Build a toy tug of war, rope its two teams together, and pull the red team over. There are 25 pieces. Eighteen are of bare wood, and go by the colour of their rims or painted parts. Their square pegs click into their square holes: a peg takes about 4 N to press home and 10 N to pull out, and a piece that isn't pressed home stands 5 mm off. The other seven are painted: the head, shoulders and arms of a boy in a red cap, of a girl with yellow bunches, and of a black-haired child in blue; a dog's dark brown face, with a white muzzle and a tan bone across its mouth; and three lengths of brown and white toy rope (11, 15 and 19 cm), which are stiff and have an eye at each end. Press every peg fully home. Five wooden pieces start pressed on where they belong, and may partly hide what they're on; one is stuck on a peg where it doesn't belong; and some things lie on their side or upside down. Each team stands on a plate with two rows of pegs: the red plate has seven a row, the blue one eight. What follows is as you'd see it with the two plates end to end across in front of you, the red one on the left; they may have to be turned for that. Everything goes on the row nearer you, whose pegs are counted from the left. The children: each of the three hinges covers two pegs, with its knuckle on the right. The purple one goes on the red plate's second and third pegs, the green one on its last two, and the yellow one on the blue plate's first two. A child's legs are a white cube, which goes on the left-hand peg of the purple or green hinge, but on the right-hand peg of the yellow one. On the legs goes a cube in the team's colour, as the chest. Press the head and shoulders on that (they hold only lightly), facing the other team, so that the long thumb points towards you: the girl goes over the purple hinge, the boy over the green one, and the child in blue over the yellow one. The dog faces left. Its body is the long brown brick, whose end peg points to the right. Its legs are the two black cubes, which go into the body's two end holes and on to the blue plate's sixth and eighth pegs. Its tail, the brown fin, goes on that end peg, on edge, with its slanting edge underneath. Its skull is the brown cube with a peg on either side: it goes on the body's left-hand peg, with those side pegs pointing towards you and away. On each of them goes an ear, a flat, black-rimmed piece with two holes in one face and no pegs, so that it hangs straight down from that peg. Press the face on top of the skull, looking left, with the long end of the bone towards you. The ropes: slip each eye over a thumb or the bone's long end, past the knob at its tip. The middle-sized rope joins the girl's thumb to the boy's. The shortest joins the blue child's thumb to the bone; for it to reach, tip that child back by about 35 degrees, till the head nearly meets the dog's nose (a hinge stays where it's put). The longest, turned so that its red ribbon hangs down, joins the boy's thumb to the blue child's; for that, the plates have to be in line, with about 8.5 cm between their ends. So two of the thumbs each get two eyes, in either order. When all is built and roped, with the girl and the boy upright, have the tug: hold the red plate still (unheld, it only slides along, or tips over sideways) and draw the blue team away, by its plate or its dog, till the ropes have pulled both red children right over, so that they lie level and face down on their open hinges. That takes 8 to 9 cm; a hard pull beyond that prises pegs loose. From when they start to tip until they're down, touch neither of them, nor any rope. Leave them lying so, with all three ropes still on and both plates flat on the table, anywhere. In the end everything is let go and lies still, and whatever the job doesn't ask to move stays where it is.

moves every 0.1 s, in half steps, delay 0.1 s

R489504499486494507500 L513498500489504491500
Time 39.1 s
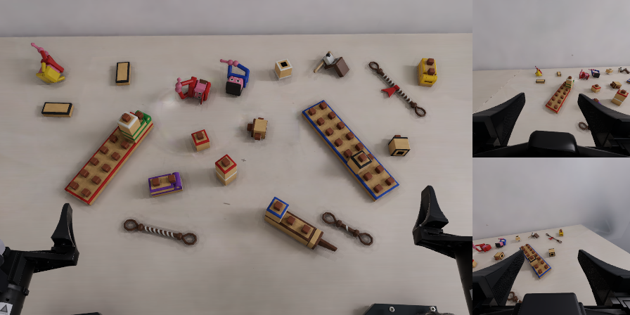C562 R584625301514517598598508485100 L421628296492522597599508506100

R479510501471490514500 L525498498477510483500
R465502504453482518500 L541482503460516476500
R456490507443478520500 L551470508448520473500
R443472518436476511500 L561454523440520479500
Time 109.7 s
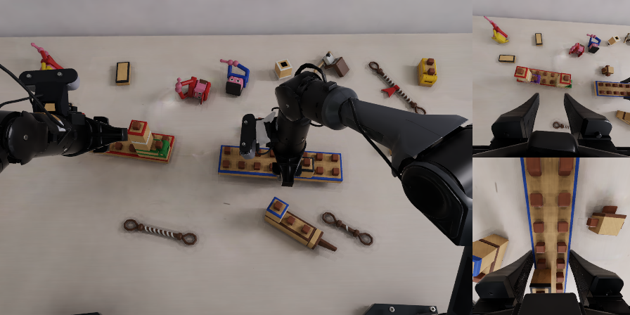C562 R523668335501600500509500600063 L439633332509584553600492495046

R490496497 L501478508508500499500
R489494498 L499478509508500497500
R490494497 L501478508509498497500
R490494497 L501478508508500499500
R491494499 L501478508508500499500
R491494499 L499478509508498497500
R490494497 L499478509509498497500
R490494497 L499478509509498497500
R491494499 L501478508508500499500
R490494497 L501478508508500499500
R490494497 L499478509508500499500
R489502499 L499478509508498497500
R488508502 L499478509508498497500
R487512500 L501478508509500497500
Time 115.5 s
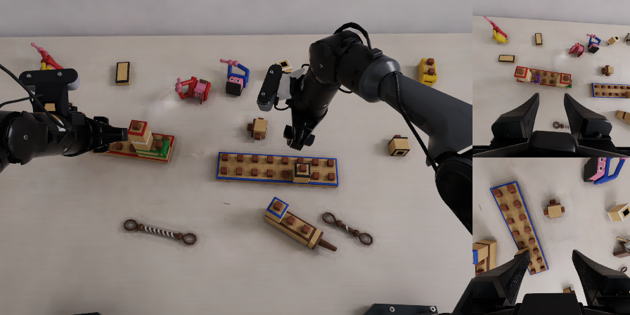C562 R534652354493598516544488589078 L439633332509584553600492495046

R630498633519578519500 L501478508508500499500
R639496621519576519500 L501478508508500499500
R645494615519576519500 L501478508508500497500
R654492603519574519500 L501478508509498497500
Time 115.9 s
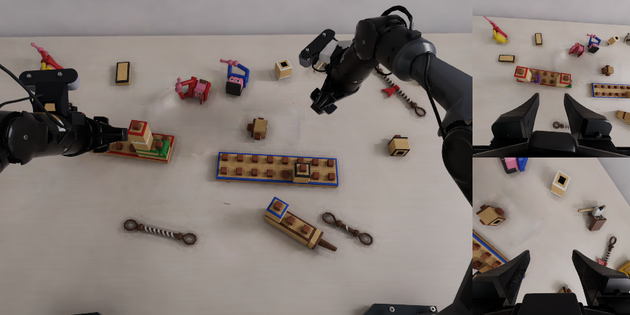C562 R554654373493596528578488562078 L439633332509584553600492495046

R660490595520572516500 L501478508509500497500
R666490582520570516500 L499478509508500499500
R672490574520568516500 L498478507508500499500
R671490559522564514500 L501478508508500499500
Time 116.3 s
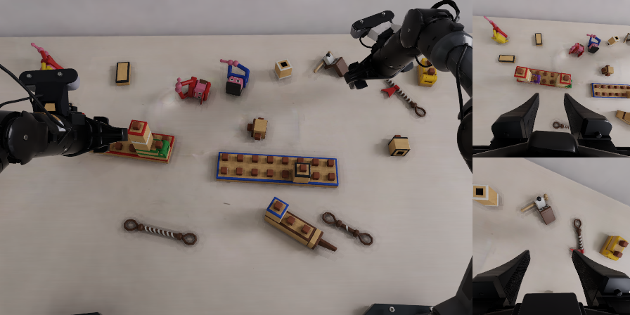C562 R579656387498593538596492526078 L439633332509584553600492495046

R669490547521560512500 L501478508508500497500
R652488536518552511500 L499478509509498497500
R639488528518546509500 L499478509508500499500
R615488520515536506500 L501478508508500499500
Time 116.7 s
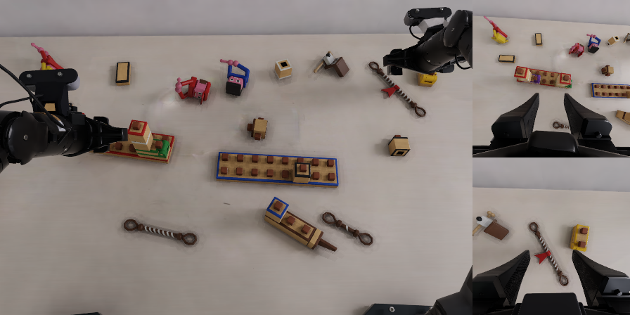C562 R603658393505589545600497495078 L439633332509584553600492495046

R596490515512528504500 L501478508508500499500
R565498518509518501500 L501478508509500497500
R543506519506510500500 L499478509509498497500
R527500516504506499500 L499478509508500499500
